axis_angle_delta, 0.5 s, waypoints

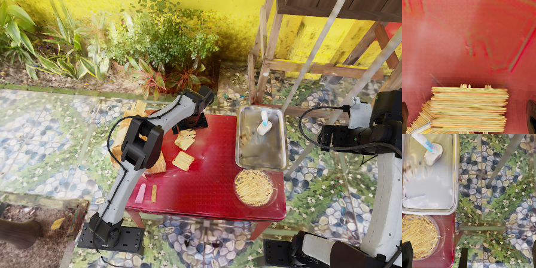R 271 -350 324, 49 0 -87, 1 -100 0, 98. L 449 103 24, 15 17 -97, 38 -92 -10, 98. Camera -94 17 919, 50 2 -86, 8 -100 2

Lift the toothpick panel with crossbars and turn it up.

left position: -0.3 0.2 -1.3; rotation: 0.50 0.87 -0.03 0.9; gripper: 8.8
